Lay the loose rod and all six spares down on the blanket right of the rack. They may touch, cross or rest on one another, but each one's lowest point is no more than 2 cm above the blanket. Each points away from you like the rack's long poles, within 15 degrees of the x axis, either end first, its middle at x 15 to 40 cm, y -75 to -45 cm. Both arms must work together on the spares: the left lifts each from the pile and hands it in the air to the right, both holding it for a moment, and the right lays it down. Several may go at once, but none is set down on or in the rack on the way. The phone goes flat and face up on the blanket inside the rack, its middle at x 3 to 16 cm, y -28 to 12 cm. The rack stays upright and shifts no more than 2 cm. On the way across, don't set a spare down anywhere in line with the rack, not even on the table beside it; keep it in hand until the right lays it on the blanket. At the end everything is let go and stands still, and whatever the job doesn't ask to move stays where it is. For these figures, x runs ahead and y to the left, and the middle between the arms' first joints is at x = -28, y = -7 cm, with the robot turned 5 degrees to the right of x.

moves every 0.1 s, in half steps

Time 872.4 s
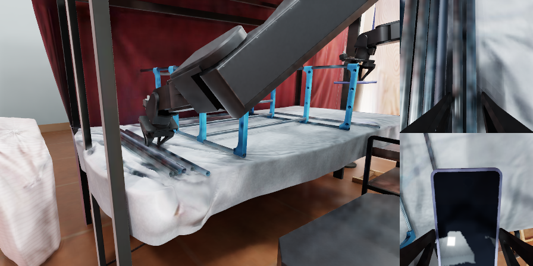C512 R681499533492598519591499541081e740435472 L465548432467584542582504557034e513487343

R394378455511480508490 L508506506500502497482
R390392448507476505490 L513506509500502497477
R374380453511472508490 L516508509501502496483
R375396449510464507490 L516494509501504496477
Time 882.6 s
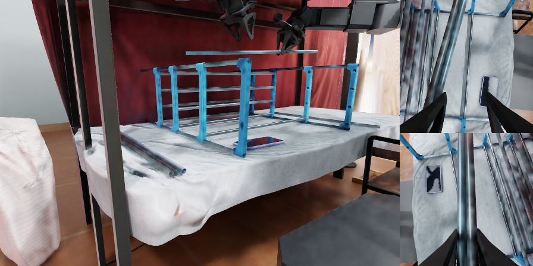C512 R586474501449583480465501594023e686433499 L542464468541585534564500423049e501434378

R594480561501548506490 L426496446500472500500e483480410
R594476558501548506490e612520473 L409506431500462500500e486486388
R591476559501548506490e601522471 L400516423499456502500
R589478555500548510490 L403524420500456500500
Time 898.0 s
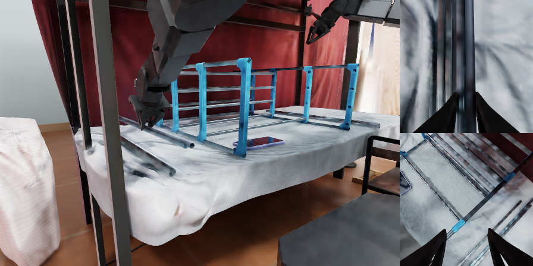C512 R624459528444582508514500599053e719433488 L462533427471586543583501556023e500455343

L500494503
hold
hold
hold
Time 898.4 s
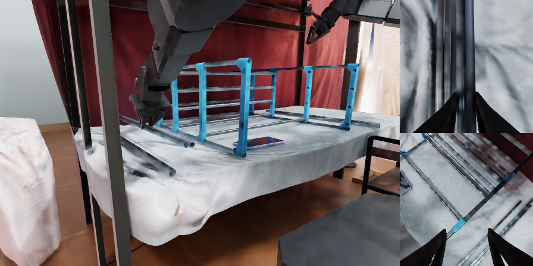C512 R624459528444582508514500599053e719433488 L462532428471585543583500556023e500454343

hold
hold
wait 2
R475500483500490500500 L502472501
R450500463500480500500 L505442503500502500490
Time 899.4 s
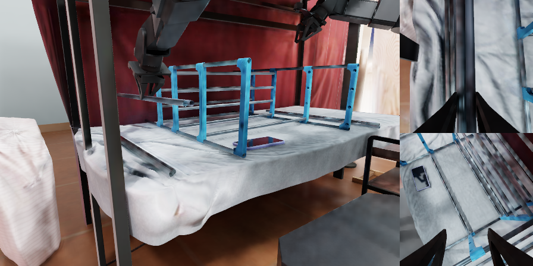C512 R605460513443582491483499599053e705434494 L464507428473586543585500553023e501445336

R373500409500450500500 L531368522503514502490
R373500413498452499500 L538372526505520503490
R387502421498456499500 L558390533502530501490e502492494
R396500429500462500500 L567400540503538502490e499498504
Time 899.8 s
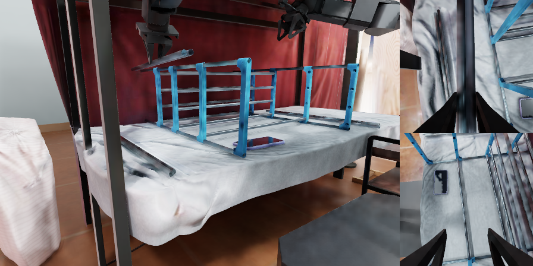C512 R584460496449582473452499587053e683433499 L472483432480586547592500539023e501440334

R419500448498472499500e406474502 L585420552504546501490
R434500459498478499500e422468497 L602436559502552501490
R464500482501490498500 L614450570502556501490
R480500491 L617464567502556501490
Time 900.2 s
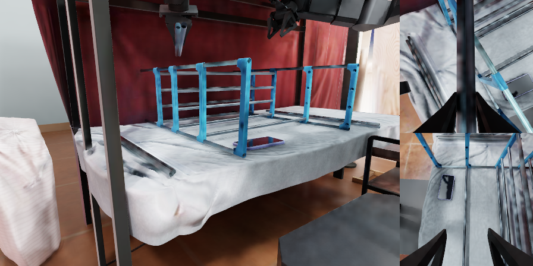C512 R575459490453582467441499581053e671429499 L489471440495586552600500509023e500439338

R492504494 L620484569501556498490
R492504494e490480498 L624496567501558498490
R492504494e491476496 L627502569500558500490
R496502499 L625508568500558500490
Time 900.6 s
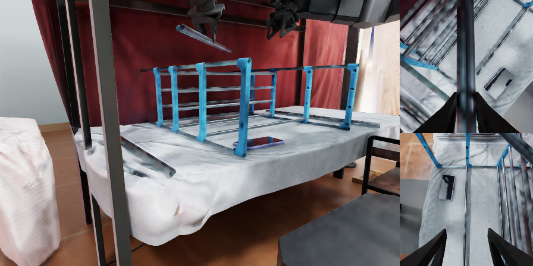C512 R574459490454582467441500581053e671427499 L516468455519584550593501463023e498442354

R494500498 L627510569498558499490
R495502494 L623514569496556499490
R495504494 L605512566496548499490e514486612
R496502492 L592510560498542499490e518478603
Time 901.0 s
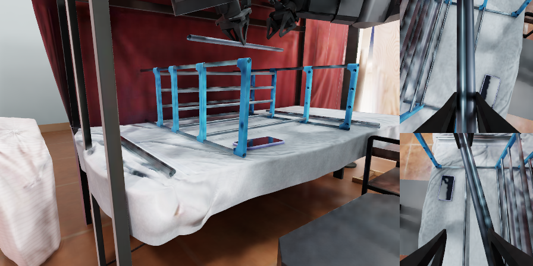C512 R574459490453582467441500581053e671427499 L540469465537584539573500432023e500443373

R498518496e496496499 L564510545496532502490
R498532499e499506502 L548514536496522499490
R503550502 L523514523497510500490
R503556500 L504510512e504470515
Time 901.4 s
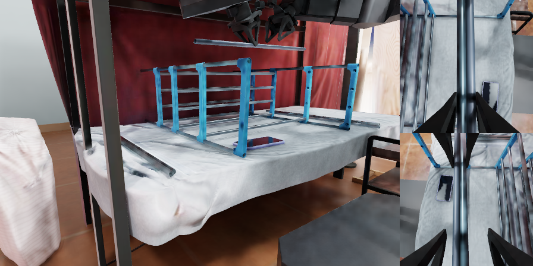C512 R573464490452581467441499581053e670428499 L552469472544584532558501419023e503441386

R507562497 L494510505e502464504
R507550497 L483508503495496504490
R506526499 L488510504
R506514499 L490512503
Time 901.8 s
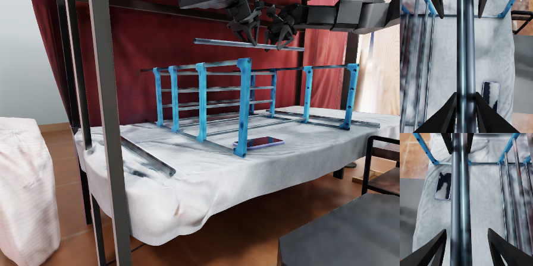C512 R573471490453582466441500581053e670432500 L551469472543584532559501419023e503437386

R506510499 L498508503
R506508499 L499508502
R506508499 L500504500
R506508499
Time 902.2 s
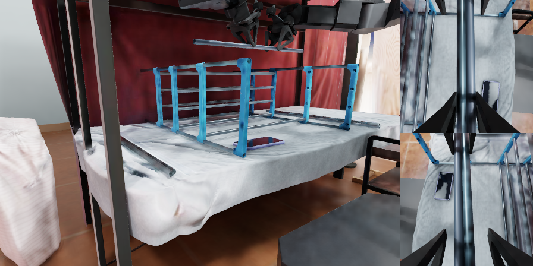C512 R573471490453582466441500581053e670432500 L551470472542585532560500420023e503437386

R506508499500500500460
R503504500500498500460
R503502500500500500460
R500500503500502500477
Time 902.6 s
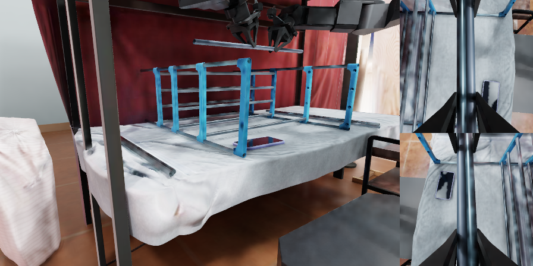C512 R573472489454582465440500580023e670433500 L550470472542585531560500420023e503437386

R502500501500500500477
R502500501500500500477
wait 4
L500500500500502500514
R502500504 L498498499
R517500514500510500490 L490490493500500500527
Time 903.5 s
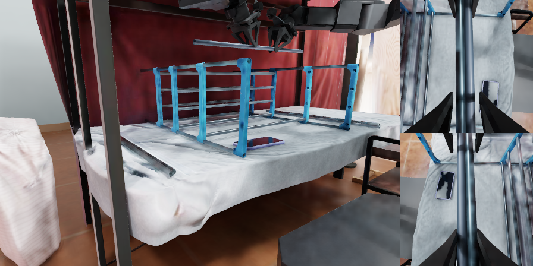C512 R573472489454582465440500580023e670433500 L551470472543585531559499419033e503437386

R532498527500518500490 L481480489500498503517e496470485
R566496549500530500490 L461470480500494503509e492462465
R585492564502542501490 L443464470502490504500
R609488578502552501490 L419480458503476502500
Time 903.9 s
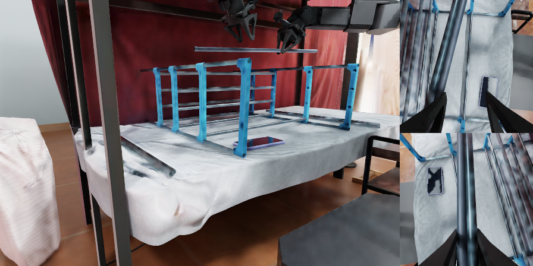C512 R586473501447582479464501593023e686433499 L543465468541585533563499423050e501432378

R614484575500554503490e632514475 L412492448502468501500
R610486570500552503490e619518469 L398502436502460501500
R607488567500550503490 L395512434502454501500
R609490571502550501490 L390518430502452501500
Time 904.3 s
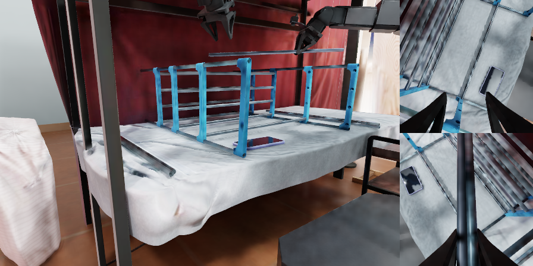C512 R609472517444583501504501600023e710435493 L521466456530584545584499446050e499432359

R609488574503552502490 L393520430502452501500
R612498574503552502490 L393522433503452502500
R612504571502548501490e571514457 L395524434503454502500
R612506571502548501490e562516460 L398538436499452502500
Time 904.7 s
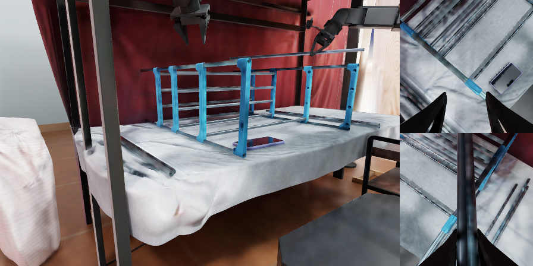C512 R631473532448583522540500592023e725435485 L498471444512584553598499480050e500432341

R609506574500550503490 L398548441499450502500
R611506578502550501490 L404564442497452500500
R612510581502550501490 L403578440494452501500
R599536572502542501490 L406590442493452500500
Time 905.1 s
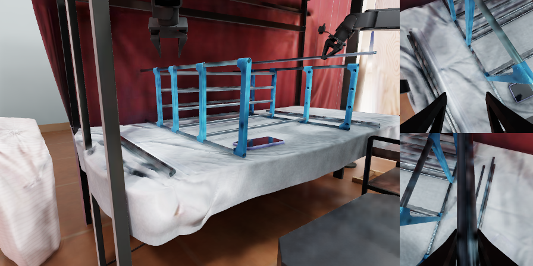C512 R649475544457582536565500576023e733435479 L482481435495583555600499510050e501433333

R587558561502534501490 L404590442493452500500e502524487
R565596543498522499490 L415600448493458500500e500528497
R552622534497516498490e498538503 L426602456498464499500
R544642524495512497490e490548508 L441608469499472502500
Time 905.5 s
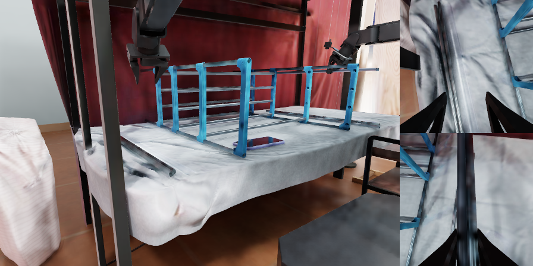C512 R662491553463581545576499565023e735439477 L465499426480584550592499539050e502438331

R532638525496510499490 L455626471494476501500
R519626528500506500490 L474642477492484497500
R512634525500504500490 L480632483495486497500
R520646517495506497490 L475602480496486499500
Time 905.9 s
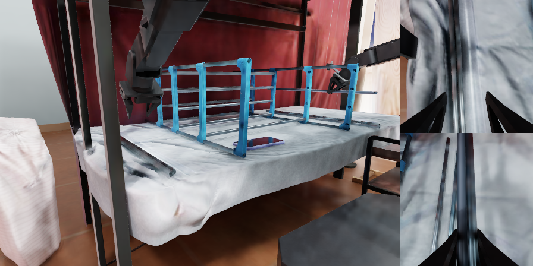C512 R668516558464580547579500561023e731448480 L458523422473584547586499551050e500445338

R525642517495508497490 L478582482496488499500e500546522
R517612517497506498490e461564514 L485542490498494499500e501530508
R514596515e464560509 L491516499
R502564511 L489492505
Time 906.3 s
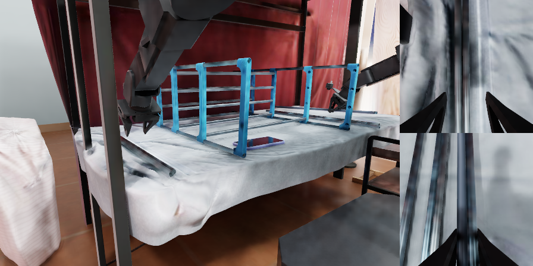C512 R673542559467583546581499559023e724459482 L457535419472586543583499556050e500451341

R497538515 L491490506
R492520511 L494490505
R491516506 L494490505
R488510504500500503516 L495494504
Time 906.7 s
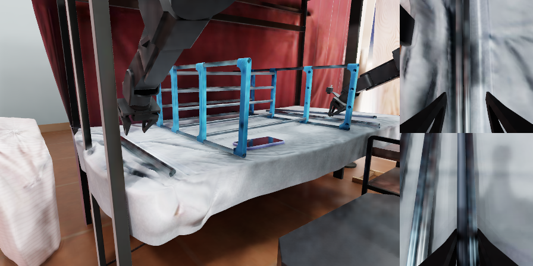C512 R674546560468583547582499558023e722462483 L456534419472586543583499556050e500451341

R486506502500500503516 L496496502
R486504502500500503514 L496496502
R486504502
R486504502
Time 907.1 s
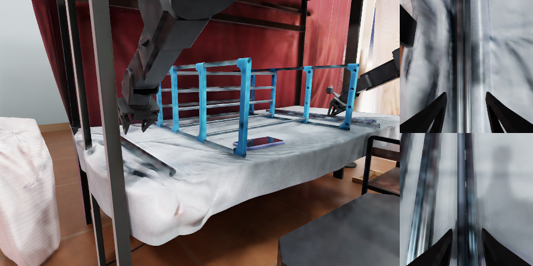C512 R674546561468582547582499558037e722462483 L456534419471585543583500556050e500451341

R486504502
R487504501
R493502500
hold
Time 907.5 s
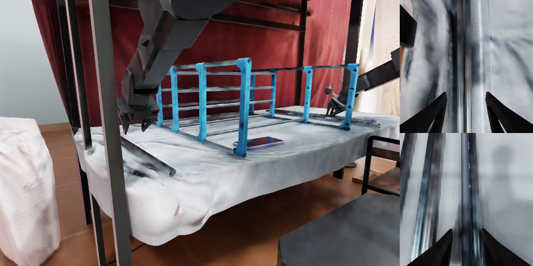C512 R672546561467582547581500558037e721463483 L456534419471585543583500556050e500451341

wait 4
R500480500 L500512500493500510500
R500462500 L502524501486500520500
R496430499502496501500 L517538507484502523500
R494402501503494502500 L530550509480506525500
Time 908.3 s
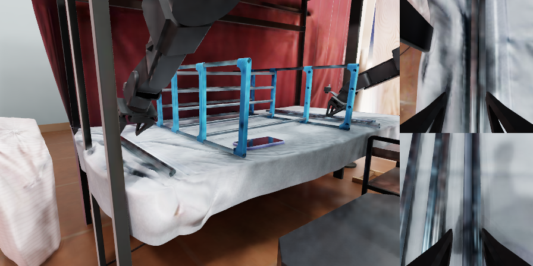C512 R671545558467584544581501559037e722462483 L451535419457583536580516558050e500453343

R493368510506492502500 L535554510482506515500
R484356506507488505500 L534558504488506506500
R472350498505482506500 L522554493490504503500
R472350490504478505500 L515552486493502500500
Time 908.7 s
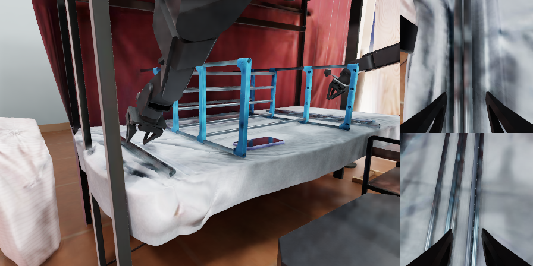C512 R669523558464584541576500565037e729452481 L455542422451581532580528554050e500457349

R473344493507478505500e531460480 L508540486
R474344492507480505500e527468482 L504532483
R468354487508476506500 L504522483
R462358481507474505500 L506518485
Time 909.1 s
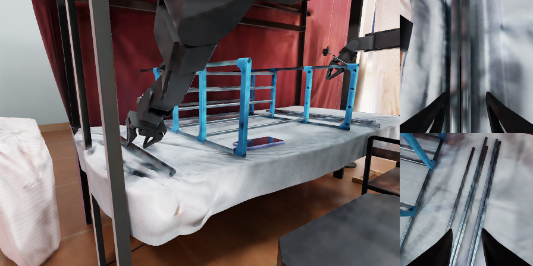C512 R662496554457584533562501579037e732446479 L455545422450580532580528554050e501459350

R453366472507470505506 L508518486
R442372464507466505506 L508518486
R427388454504460505509 L508518486496500499482
R412394448505456506506 L506514487496500499482
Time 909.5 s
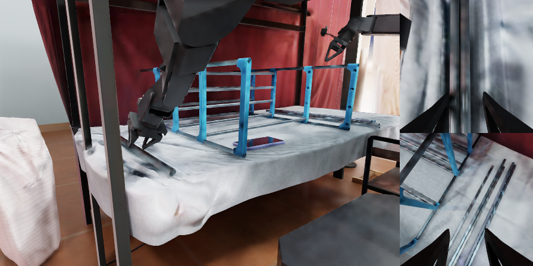C512 R653475547450584522541501591046e731441480 L455546421449580531579529554036e501459350

R406410449504458505509 L505510489496500499475
R417418451504462505507 L509510494496502499486
R439430465505472503505 L508508496496500499479
R455442473505478503500 L506508495496500499482
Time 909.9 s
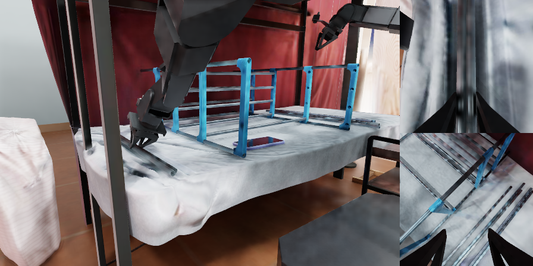C512 R639464538445583510519501598054e724440485 L455546421449580531579530553023e501459350

R474460484502486504500 L508492496502500494477
R487476494502496504500 L508478496506500487478
R497482500e504472498 L507444497516500474478
R500484500e505468496 L500412503523500467490
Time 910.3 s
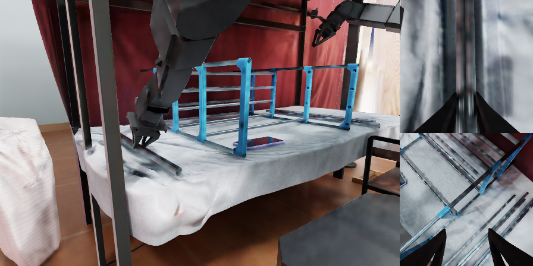C512 R634461536443582508514501599054e722439487 L458544418462586533583516554023e500456346

R507488500 L489400509524500476490
R512494501 L477400518525496486490
R509494501 L486434520516498494490
R509494501 L488462514509498501490
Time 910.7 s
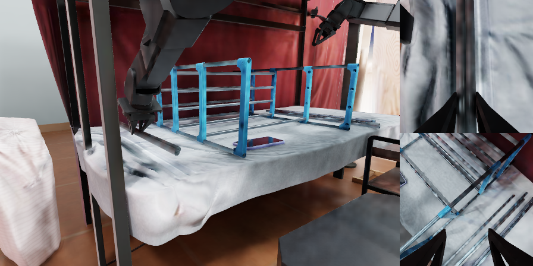C512 R635460536443582508515500599054e722437487 L457534419472587541583501556023e500451340

R504496501 L492472514506500502490e503502492
L492472514505500503490
L494478513508498503490
L498482510
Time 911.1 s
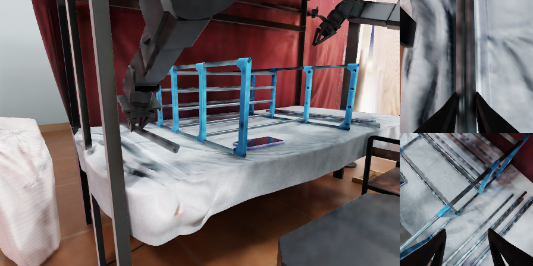C512 R635460537443582508515500599054e722436486 L457532420471586542583500555023e501451339

L499486509
L497488505
L496490502
L497494500
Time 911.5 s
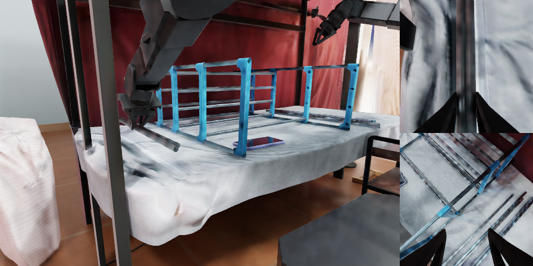C512 R635460537443582508515500599054e722436486 L457531421471585544583500555023e501451339

L498496499
L497498498
hold
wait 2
R477500481500490500500 L503470502
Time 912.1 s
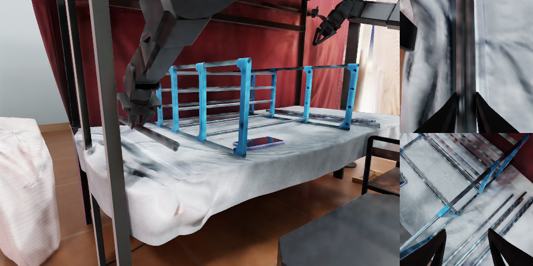C512 R635460536443582508515500599054e722436487 L457530420471585543583500556023e501450338

R452500464500482500500 L509440504498502499490
R418500440501470498500 L514396512503506502490
R388500419500460500500 L514372522505506503490
R365500403502454501500 L524362522506510502490
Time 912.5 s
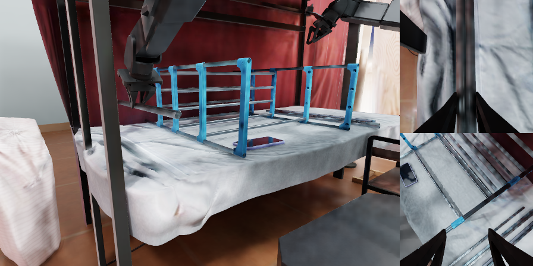C512 R623459527442582499498500600054e715436490 L459512420473586542584500554023e501444333

R366502402503454500500e411490540 L530360526506512502490
R370500399501454498500e403484537 L541366531505516503490
R374500402501454498500 L552374541505522503490
R372502401500454500500 L572390550503534502490
